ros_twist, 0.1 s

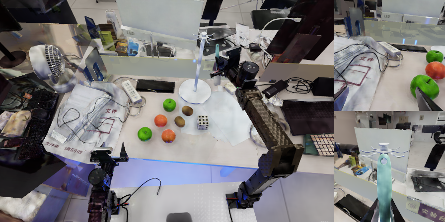R 535 -212 377, 93 36 -5, 36 -93 1, 15. L 243 287 160, 99 -6 -11, -6 -100 2, 88. Camera -82 30 934, 54 0 -84, -4 -100 -3

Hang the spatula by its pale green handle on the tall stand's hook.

right_twist: {linear: {x: 0.063, y: 0.034, z: -0.025}, angular: {x: 0.00, y: 0.02, z: -0.07}}
right_gripper: {position: 0.000}
left_twist: {linear: {x: 0.000, y: 0.000, z: 0.000}, angular: {x: 0.00, y: 0.00, z: 0.00}}
left_gripper: {position: 0.088}
